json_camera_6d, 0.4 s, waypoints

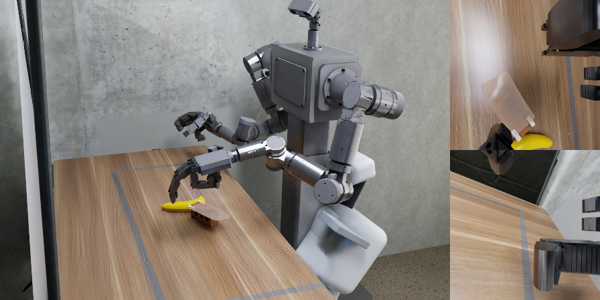R -170 -76 2288, -86 48 -18, 24 6 -97, 123, tips -60 -29 152, -103 -169 146, -78 -190 142, -6 -90 64. L -78 134 1741, 2 84 55, -76 37 -54, 128, tips -62 47 147, -94 190 126, -73 217 120, -11 105 32. Camera 875, 0 -94 -34
{"right": {"position": [-0.170, -0.076, 2.288], "rotation": [0.454, 0.876, 0.162, 0.239, 0.055, -0.970], "gripper": 0.123, "thumb": [-0.060, -0.029, 0.152], "index": [-0.103, -0.169, 0.146], "middle": [-0.078, -0.190, 0.142], "ring": [-0.006, -0.090, 0.064]}, "left": {"position": [-0.078, 0.134, 1.741], "rotation": [0.654, 0.401, -0.641, -0.756, 0.371, -0.539], "gripper": 0.128, "thumb": [-0.062, 0.047, 0.147], "index": [-0.094, 0.190, 0.126], "middle": [-0.073, 0.217, 0.120], "ring": [-0.011, 0.105, 0.032]}}

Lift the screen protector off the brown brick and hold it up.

{"right": {"position": [-0.170, -0.076, 2.288], "rotation": [0.454, 0.876, 0.160, 0.239, 0.054, -0.970], "gripper": 0.123, "thumb": [-0.060, -0.028, 0.152], "index": [-0.103, -0.169, 0.146], "middle": [-0.079, -0.190, 0.142], "ring": [-0.006, -0.090, 0.064]}, "left": {"position": [-0.040, 0.136, 1.767], "rotation": [0.735, 0.366, -0.570, -0.672, 0.502, -0.544], "gripper": 0.129, "thumb": [-0.062, 0.047, 0.147], "index": [-0.094, 0.191, 0.126], "middle": [-0.073, 0.218, 0.120], "ring": [-0.011, 0.105, 0.032]}}
